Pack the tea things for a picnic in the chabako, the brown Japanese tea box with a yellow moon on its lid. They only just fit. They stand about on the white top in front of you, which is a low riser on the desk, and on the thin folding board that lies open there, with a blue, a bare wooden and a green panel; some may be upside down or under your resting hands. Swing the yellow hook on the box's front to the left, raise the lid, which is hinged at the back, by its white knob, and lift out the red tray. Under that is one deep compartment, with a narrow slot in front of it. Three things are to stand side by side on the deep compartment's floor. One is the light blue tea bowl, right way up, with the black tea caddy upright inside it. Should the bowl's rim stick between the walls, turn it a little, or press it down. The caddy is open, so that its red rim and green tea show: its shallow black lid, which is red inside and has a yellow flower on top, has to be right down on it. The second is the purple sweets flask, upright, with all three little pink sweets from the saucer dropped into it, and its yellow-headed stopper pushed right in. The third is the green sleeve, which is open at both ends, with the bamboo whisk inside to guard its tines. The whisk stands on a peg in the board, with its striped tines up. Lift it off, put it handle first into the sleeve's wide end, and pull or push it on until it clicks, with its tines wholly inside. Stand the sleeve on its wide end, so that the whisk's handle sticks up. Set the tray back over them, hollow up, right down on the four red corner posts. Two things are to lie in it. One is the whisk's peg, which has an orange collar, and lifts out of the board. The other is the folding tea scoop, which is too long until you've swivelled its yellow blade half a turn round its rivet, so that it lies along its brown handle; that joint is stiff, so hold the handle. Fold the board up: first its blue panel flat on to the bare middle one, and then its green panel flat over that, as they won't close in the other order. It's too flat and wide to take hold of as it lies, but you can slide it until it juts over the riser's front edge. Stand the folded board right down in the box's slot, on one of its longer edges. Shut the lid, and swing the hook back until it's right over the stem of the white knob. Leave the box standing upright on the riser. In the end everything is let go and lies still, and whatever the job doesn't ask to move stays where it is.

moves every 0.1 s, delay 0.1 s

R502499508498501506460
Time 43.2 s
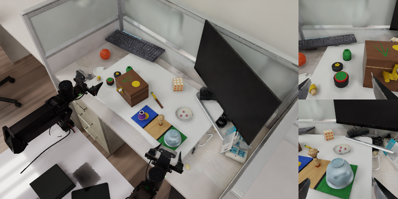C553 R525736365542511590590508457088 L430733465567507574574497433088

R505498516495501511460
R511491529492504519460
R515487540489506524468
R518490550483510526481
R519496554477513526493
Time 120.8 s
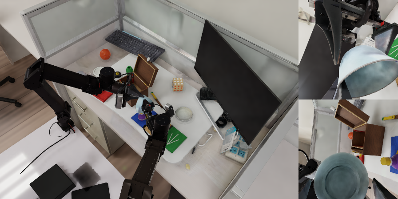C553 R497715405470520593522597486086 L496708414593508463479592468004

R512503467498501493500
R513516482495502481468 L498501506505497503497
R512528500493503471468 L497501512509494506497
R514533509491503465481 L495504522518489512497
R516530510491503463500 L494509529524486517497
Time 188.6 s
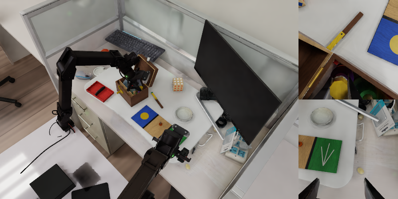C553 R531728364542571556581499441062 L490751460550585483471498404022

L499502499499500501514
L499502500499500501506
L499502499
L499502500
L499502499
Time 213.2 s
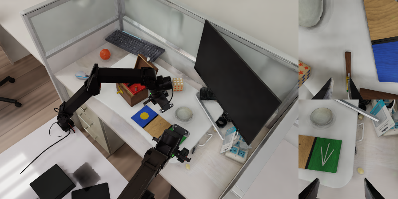C553 R531728364542571556581499441063 L517751440520595523417529452023

L499510495501499508500
L498505497500499503500
L498502498
L500501498
L501499498
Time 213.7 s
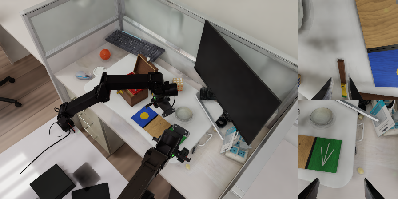C553 R531728364542571556581499441063 L517756439509596525415521452023

L502499498
L502499498
L501499498
L500501498
hold
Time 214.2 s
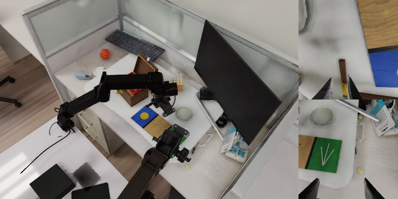C553 R531728364542571556581499441063 L517755439510596525416522451023

hold
hold
L501507501
L501513503
L502509503
L503506504
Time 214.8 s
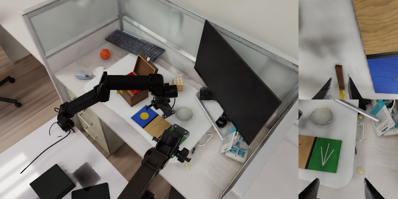C553 R531728364542571556581499441063 L517759438509596525415521451023

L503507505
L502509505
L502507504
L502505503
L502505503
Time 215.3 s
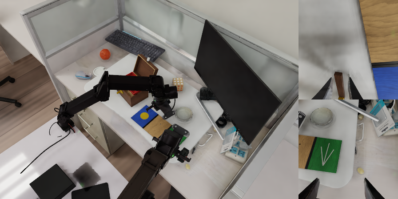C553 R531728364542571556581499441063 L517763440510596525416521450023

L501505504
L501505504
L501506503
L500505502
L500505502
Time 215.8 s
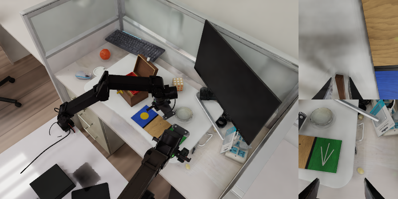C553 R531728364542571556581499441063 L518763440511596525416522451023

L500505502500500501476
L500505502500500501476
L500505502500500501490
L500504501500500501490
L500504501500500501490
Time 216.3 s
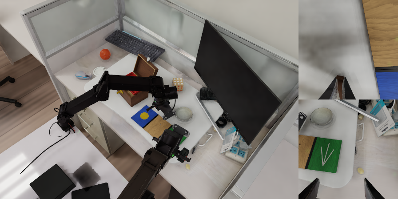C553 R531728364542571556581499441063 L518764440511596525416522451010

L500503501
L500503500
L500503500
L500503501
L500503500
L500502500
L500502500
L500503500
L500502500
L500502501
L500502500
L500502500
L500502500
R497499505502495496460 L500494499
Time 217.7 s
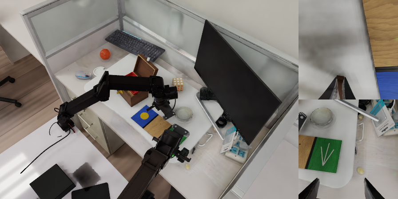C553 R531728364542571556581499441063 L518764440511596525416522451010

R494498510503489492460 L501485498
R489496519505481484460 L503476487495500497490
R485494526506475479469 L504467476491500494490
R484493529508473475482 L504462469486500491490
R484492529509473472500 L502458467483500490490
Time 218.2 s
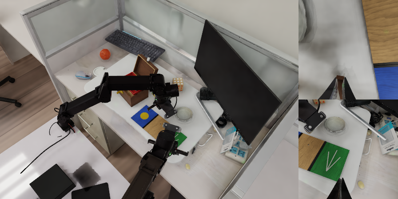C553 R527727370540559570591484461001 L520759436513597518417521449010

R484491529509474470500 L500455469482500489490
R484489529510475469500 L499455471482500489490
R483488529511477469500 L498455471483501489490
R482488529512478468500 L497455471483501489490
R483488528513480467500 L496455471483502489490
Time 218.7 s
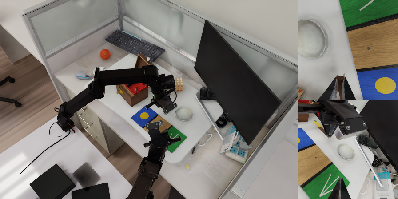C553 R520726383529532590584446493000 L520743423527596492419518444010

R482487527514481466500 L495454470483503489490
R482486527516483465500 L493454471484503490490
R481485526517484465500 L491454471484503490490
R482484524518486465500 L488454472484504490490
R481483523520488465500 L487453472484505490490
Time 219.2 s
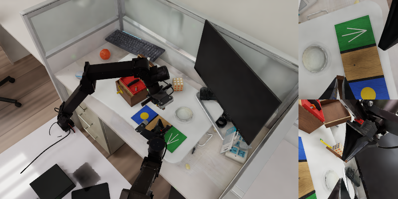C553 R512725397510505599547412499000 L517727412539587468419514442010

R485485517517491472500 L486453474484505490490
R488485511514494478500 L484454474485505491490
R493489505509497488500 L482455475485506491490
R496493501505499495500 L480455475485506491490
R498496499 L483461479487505492490
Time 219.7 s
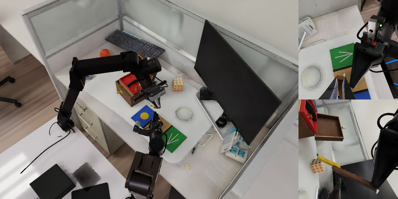C553 R507722403497485599517402485000 L511711401545572447417511445010

R498498499 L485466483490505494490
L490478489494503496490
L493485493497502497490
L495488495499501497490
L496488495499501497490
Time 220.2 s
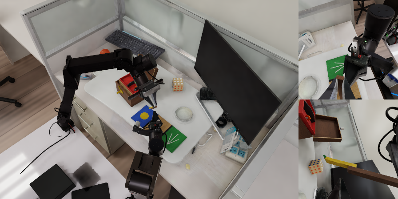C553 R507721403497484599516403484000 L508704397546564439416510447010

L496488496499501498490
L496488497
L496490497
L497495498
L499497499
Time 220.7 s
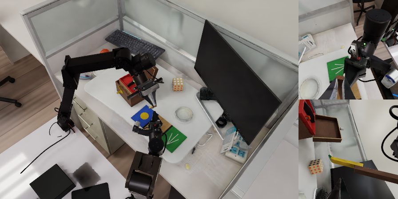C553 R507721403497483599516403484000 L507701396547563438416511448010

L499499500
L500500499
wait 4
R500499508500498500500
R499498516501496500500
R497497520501496500500
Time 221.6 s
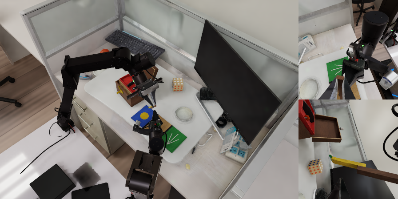C553 R507721405496483599516403484000 L507701396546563438415511448010

R496496520
R490498512
R486504503
R482504496
R478501493
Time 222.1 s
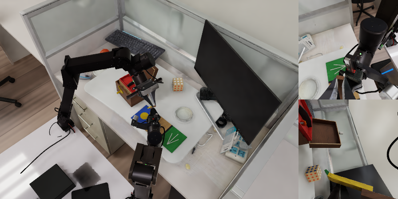C553 R503720410495482598517403483000 L507701396546563438415510448010

R480494490
R483491488
R488487488
R492486488
R498484489
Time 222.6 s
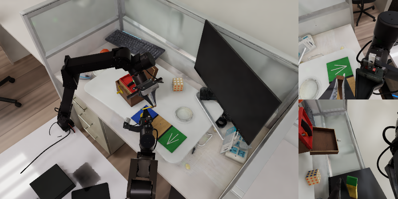C553 R496715405494481598516403482000 L507701396547563438416510448010

R500484490
R507484494 L499501501
R512484496 L499501501
R510490499 L499502502
R506495501 L499501501
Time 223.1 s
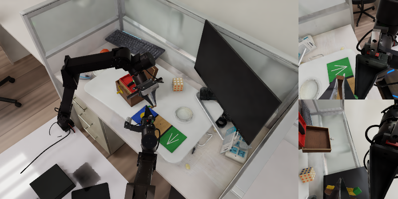C553 R498707401494482598516403483000 L507700396547562437416511448010

R505498502
R506497502
R506497502
R504499502
R501500502
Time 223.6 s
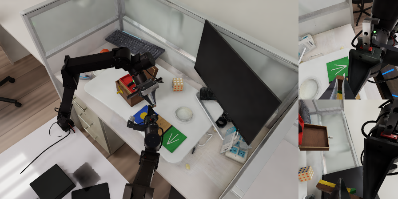C553 R501706401493482598516403483000 L507701396547563438416510447010

hold
hold
hold
hold
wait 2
R497500495
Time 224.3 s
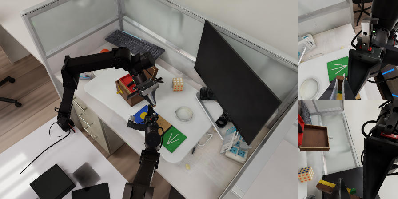C553 R501706401493482598516403484000 L507701396547563438416511447010

R494501491
R496504480
R497508472
R498508474 L498502507505500496490
R497509480 L495504513510500493490
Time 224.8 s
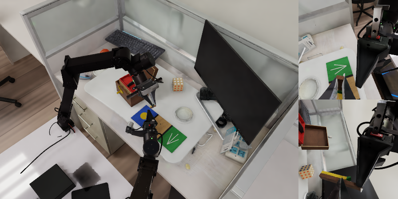C553 R500706393494481598516403482000 L506701396546563438415510448010

R497508490 L490506526521501487490
R497506497 L487506535528501482490
R498504500 L485508542534501481490
R498503500 L486508544537502482490
R498503500 L485509547539502485490
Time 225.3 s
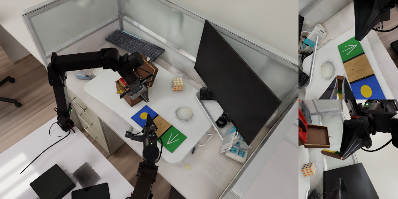C553 R500707389494481598516403482000 L499706408557572461419543461010

R498503500 L483510548539502488490
R498503500 L479514554539505495490
L477517558538507501490
L473524561532511512490
L470528560526513519490
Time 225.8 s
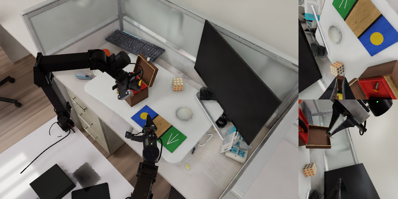C553 R500707389493482598516403483000 L488713431561579499421561501010

L467534557514516526490
L466536554505518529490
L468533546497517525490
L470529537492516521490
L478519524492513514490
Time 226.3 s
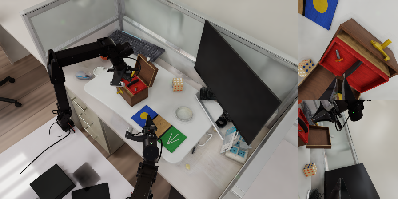C553 R499708389493482598517403483000 L474729458528596499408527527010

L483513516494509509490
L491505506497505505490
L496502501498503502490
L497501499
L497501499
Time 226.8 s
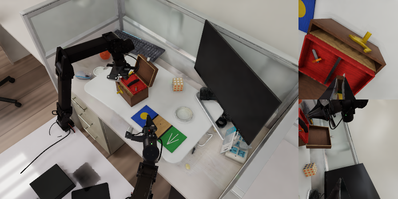C553 R499708389493482598517403483000 L470733464518598490409520535010

L497501500
L496501500
L497501500
L498501500
hold
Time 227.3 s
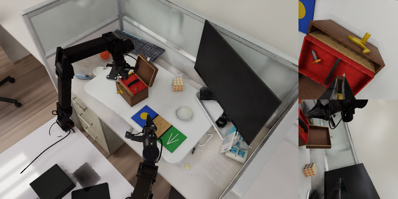C553 R499708389493482598516403483000 L469733464517598489409520535010

hold
L499506501500499501490
L499512501
L500514503
L502512504502499499490
L502507503503499498490
L503504504504500498490
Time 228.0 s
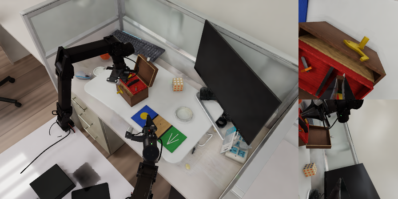C553 R499708389493482598516403483000 L468739464515598489408518535010

L504502506506499497490
L503501505504499498490
L503502505505499497490
L502504503507500497490
L503504504508499497490
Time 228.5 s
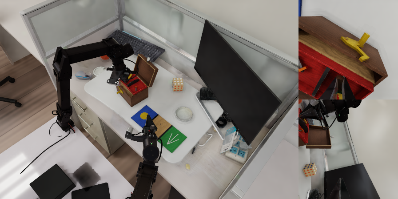C553 R499708389493482598516403483000 L469741465518598494409519536010

L503504504508499497490
L502502503506499497490
L501501502503499499490
L501499501501499500514
L501499501501499500509
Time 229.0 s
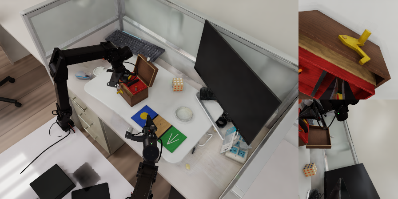C553 R499708389493482598516403483000 L469742466521598502409519537011

L501499501501499500506
hold
hold
hold
hold
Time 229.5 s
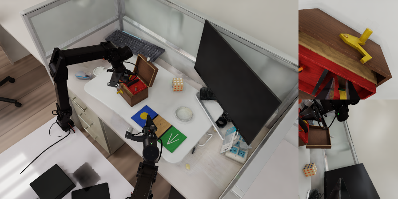C553 R499708389493482598516403483000 L470742466522598503409519537019

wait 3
R503506504494501503500 L499492500
R506512508488502505500 L499485500
R513524516477505510500 L501481500
R518535521469508514500 L502481500
R521543523464510516500 L501489500
R521545522462511516500 L501497499
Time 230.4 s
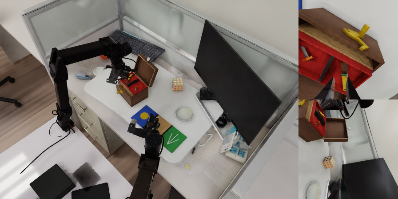C553 R504716396499511599528405511000 L469735466521598503409518536019

R520545520462511514500 L502500500
R520544519462511513500 L503499500
R520545518461512511500 L503499500
R519543517461512510500 L503499501
R519543515460512508500 L503500501
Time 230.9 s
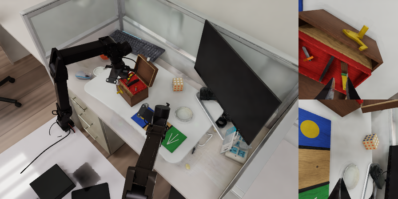C553 R514735409507567574551434555000 L469735466520598503409518536019

R518543513460511507500 L503500501
R517541511460511505500
R516538508461510504500
R511528502470507503500
R506519496477505502500
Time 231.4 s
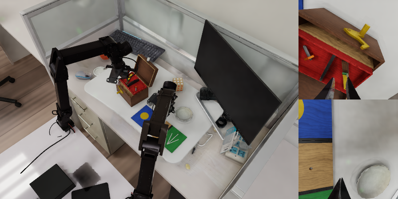C553 R523753420508597523565477572000 L469735466521598503409519536019

R502507494487503501500
R500502492493502501500
R499498493497501500500
R499499495
R499499495
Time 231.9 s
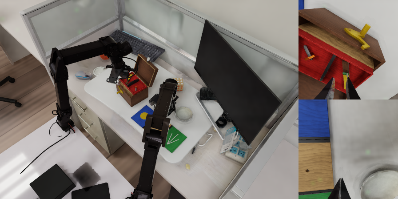C553 R525757420508599509568488572000 L469735466521598503409519536019

R499498495
R499498496
R499498497
R500498499
R500499499
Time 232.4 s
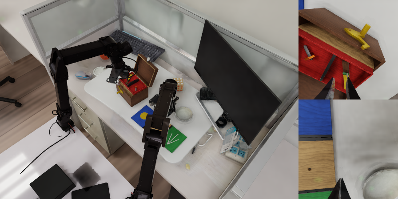C553 R525757419508599508568489572000 L469735466521598503409519536019

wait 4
R501507500
R501514500
R502516501
R502514501
R502512501
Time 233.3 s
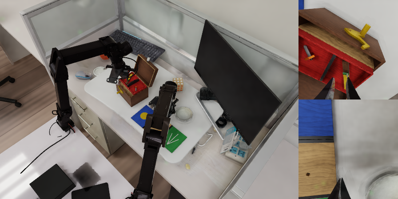C553 R525761419508599508568489572000 L469735466521598503409519536019

R501511501
R497507497
R493505492
R488503488
R486503487
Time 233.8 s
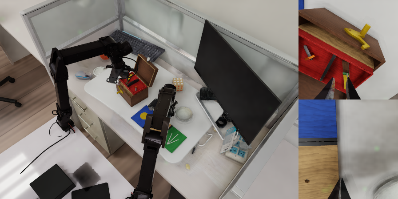C553 R524764417509599508568488572000 L469735466521598503409519536019

R485503487
R485503487
R485503486
R485503486
R485503486
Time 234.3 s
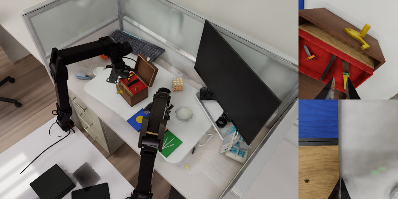C553 R518764411510599509568487572000 L469735466521598503409519536019

R485503486
R485503487
R486503488
R492496493
R497489498
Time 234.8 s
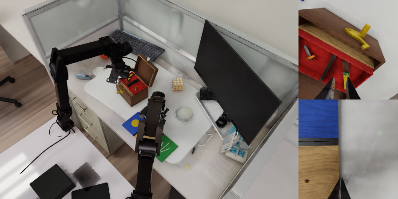C553 R512763405510599509568487572000 L469735466521598503409519536019

R499485500
R500485501
R500492500
R499497499
hold
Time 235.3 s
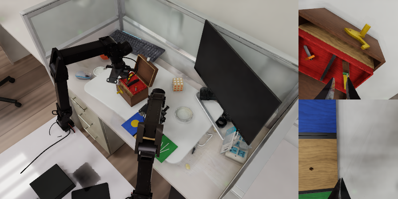C553 R512758405510599508568488572000 L469735466521598503409519536019

hold
hold
hold
hold
hold
hold
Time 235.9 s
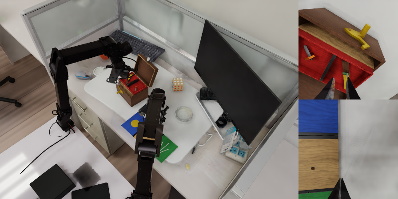C553 R512758405509599508568488572000 L469735466521598503409519536019

hold
R500491500500499500540
R499481500501498498540
R483475499505494491531
R468473497510489485512
R448484497517487480500
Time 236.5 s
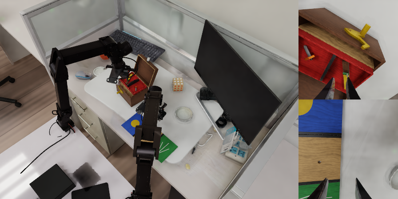C553 R507751405514598513563481575039 L469735466521598503409519536019

R440494498523487478500
R434498501529488481500
R435495503533490485500
R449505505531493491500
R461517505528496495500
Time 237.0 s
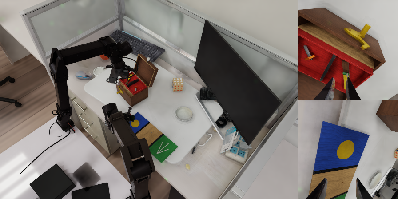C553 R476750401531579553532439573041 L469735466521598503409519536019

R481520506519499497500
R493517507512501499500
R500508506507502500500
R502502504504502499500
R502498503503501499500
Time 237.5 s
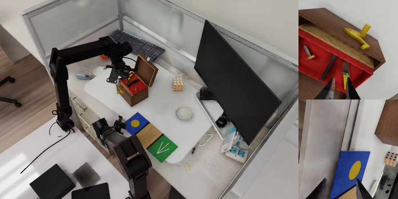C553 R468758402531566568528425560041 L469735466521598503409519536019

R502499502
R502499502
R502499502
R502499501
hold
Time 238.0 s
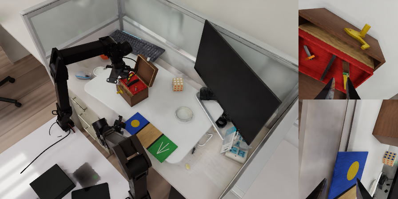C553 R469758402531565569528424559041 L469735466521598503409519536019

hold
hold
hold
R503505505
R505509510
R506512513500500500500
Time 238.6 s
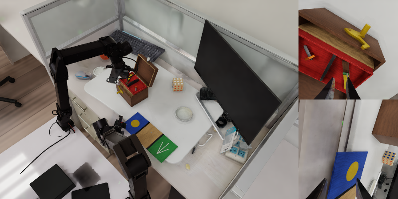C553 R470759404532564569528423558041 L469735466521598503409519536019

R505513515
R502512514
R501509512
R498505508
R498503506
